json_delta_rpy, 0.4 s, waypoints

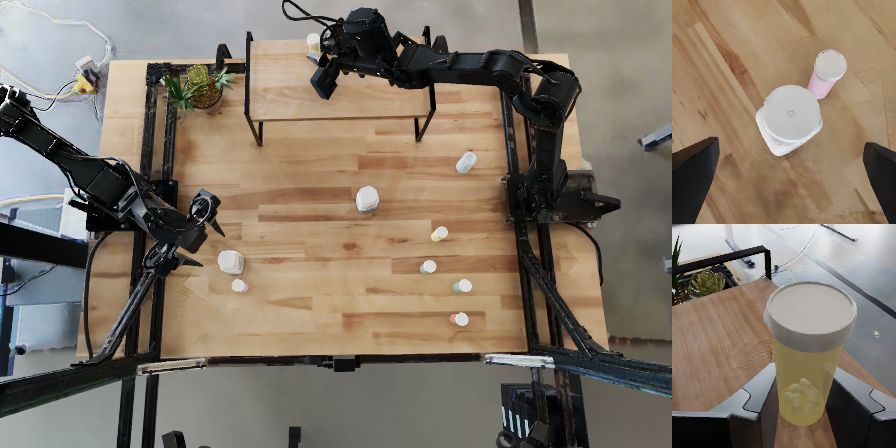R 295 53 183, 46 78 -43, 86 -50 1, 21. L -122 281 123, -33 -47 -82, -82 57 0, 72. Camera -261 15 983, 21 0 -98, -2 -100 0

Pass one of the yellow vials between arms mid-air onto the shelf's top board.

{"right": {"position": {"x": -1.6, "y": -0.8, "z": -16.9}, "rotation": {"roll": 0.1, "pitch": 0.0, "yaw": 0.3}, "grip": 0.13}, "left": {"position": {"x": -12.6, "y": -16.8, "z": -27.7}, "rotation": {"roll": 0.5, "pitch": 0.0, "yaw": -0.1}, "grip": 0.92}}
